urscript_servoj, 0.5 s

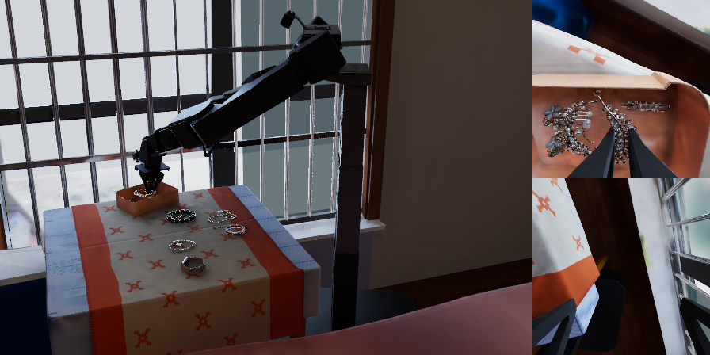R joints -39 44 67 -103 -58 -44 70, 517 -233 110, 20 2 -98, 17 -99 1, 98. L joints 58 -2 -83 37 61 -2 -59, 673 15 38, 15 -6 -99, -67 -74 -6, 11. Torso joints 40. Base. Camera 125 1924 795, 7 -94 -34, -100 -8 0
servoj([-0.6771, 0.7743, 1.1662, -1.8062, -1.0170, -0.7688, 1.2161]) # right
rq_move(5) # right
servoj([1.0065, -0.0266, -1.4544, 0.6492, 1.0610, -0.0294, -1.0301]) # left
rq_move(226) # left
set_torso([0.040])
set_base([0.000, 0.000, 0.0000])

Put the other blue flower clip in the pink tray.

rq_move(0) # right
servoj([0.9991, -0.0128, -1.4579, 0.6137, 1.0587, -0.0408, -1.0149]) # left
rq_move(245) # left
set_base([0.000, 0.000, 0.0001])
